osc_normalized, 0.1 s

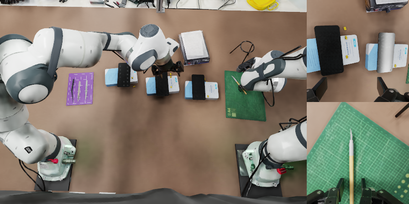R 385 -490 16, 3 2 -100, 51 -86 0, 34. L 362 -49 183, 0 -30 -95, 1 -95 30, 88. Camera -150 25 1118, 36 1 -93, 3 -100 0

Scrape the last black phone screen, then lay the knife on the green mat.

[0.000, -0.003, 0.025, 0.000, -0.003, 0.000, 0.22, 0.000, 0.000, 0.000, 0.000, 0.000, 0.000, -1.00]
